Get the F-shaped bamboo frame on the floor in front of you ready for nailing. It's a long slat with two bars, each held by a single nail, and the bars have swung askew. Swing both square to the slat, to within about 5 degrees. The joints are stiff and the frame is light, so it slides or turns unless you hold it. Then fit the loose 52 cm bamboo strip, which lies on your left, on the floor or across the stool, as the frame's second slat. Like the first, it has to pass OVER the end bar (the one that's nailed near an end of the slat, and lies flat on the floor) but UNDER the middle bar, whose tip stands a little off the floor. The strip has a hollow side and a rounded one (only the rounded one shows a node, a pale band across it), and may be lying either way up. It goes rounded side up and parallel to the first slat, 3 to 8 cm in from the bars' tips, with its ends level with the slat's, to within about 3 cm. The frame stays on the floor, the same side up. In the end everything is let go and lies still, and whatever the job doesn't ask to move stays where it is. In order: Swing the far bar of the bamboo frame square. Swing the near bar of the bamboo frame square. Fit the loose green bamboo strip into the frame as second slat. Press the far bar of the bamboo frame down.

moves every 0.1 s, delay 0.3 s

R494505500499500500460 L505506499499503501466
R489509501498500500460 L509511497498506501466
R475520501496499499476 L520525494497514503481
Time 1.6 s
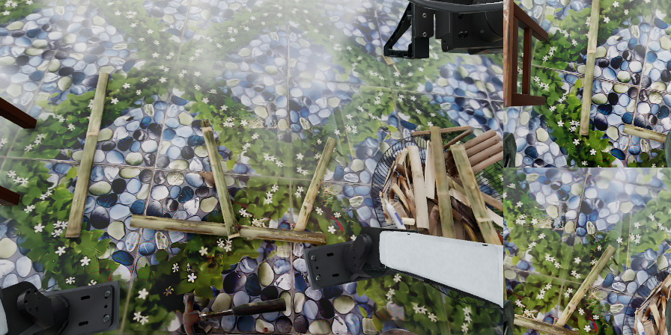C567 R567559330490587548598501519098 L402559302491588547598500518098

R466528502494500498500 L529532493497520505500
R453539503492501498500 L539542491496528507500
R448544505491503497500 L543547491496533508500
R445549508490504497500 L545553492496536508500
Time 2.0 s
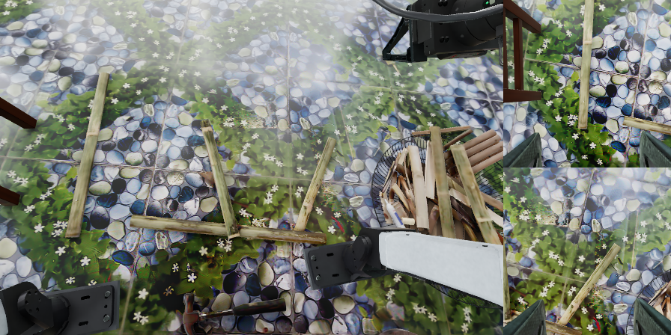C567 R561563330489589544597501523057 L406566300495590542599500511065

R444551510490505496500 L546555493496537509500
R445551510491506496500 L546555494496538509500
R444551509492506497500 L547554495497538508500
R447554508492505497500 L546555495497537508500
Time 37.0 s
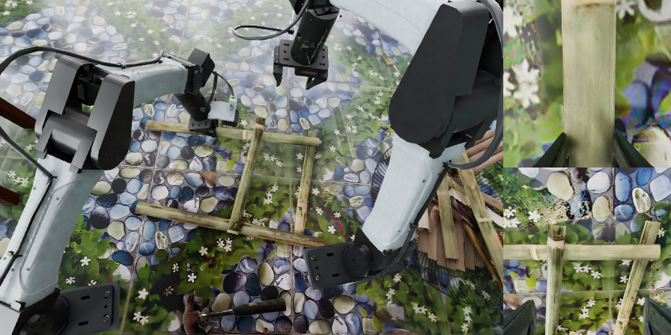C567 R536614357500600506600500494070 L490663350536593498493500400030

L500518499
L500518499
L500517499
L500515498
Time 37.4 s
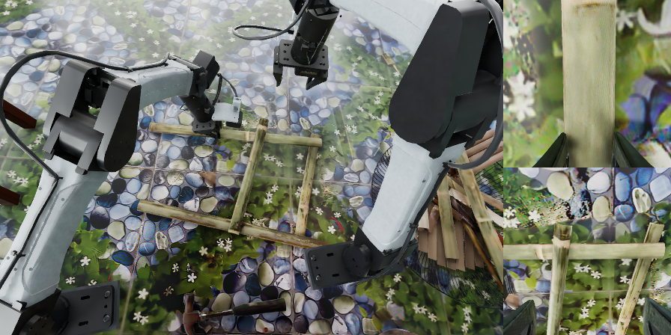C567 R536614357500600506600500494070 L492664350536593497494499400030

L500510499
L500504501
L500501503
L500500502
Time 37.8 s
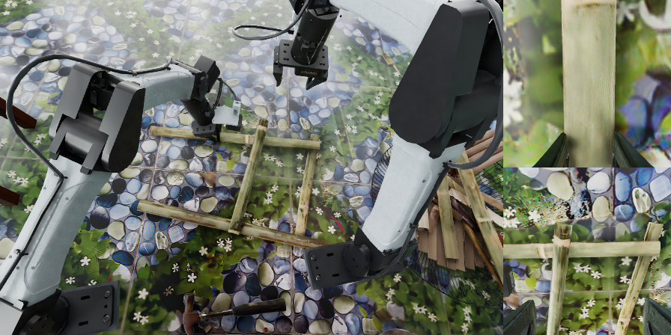C567 R536614357500600506600500494070 L491667349535593495495497400030

hold
hold
hold
hold
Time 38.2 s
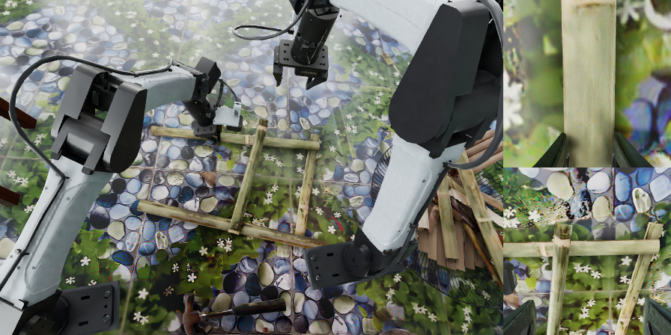C567 R536614357500600506600500494070 L492668349535594496495498400030

L500499500
L499497500
L502494500500501499490
L504492501501502498490
L510492502502504498490
L516492504503506498490
L521493505504507498490
L522497502503508499490
L520502499502508500490
L517503499502508500490
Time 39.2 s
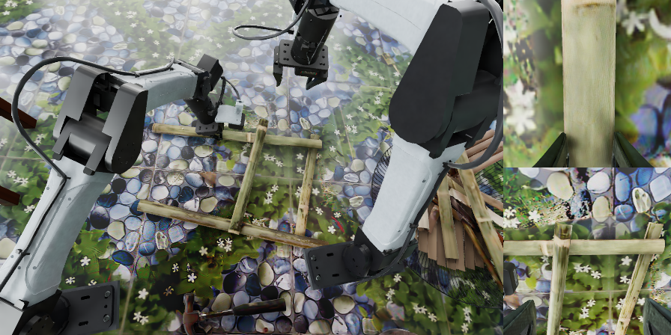C567 R536614357500600506600500494070 L494666351536593498493501400030

L514503499502508501490
L511503500502507501490
L506504499501505501490
L501506497500503502490
